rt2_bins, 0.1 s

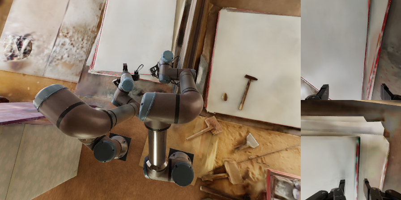R 623 71 41, -3 25 -97, -99 -11 0, 35. L 542 307 156, 48 43 -76, -82 -9 -57, 88. Camera 213 -87 1136, 16 15 -98, 23 -97 -11

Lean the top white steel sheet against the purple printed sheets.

0 128 128 127 128 128 128 154 128 128 128 128 128 128 0
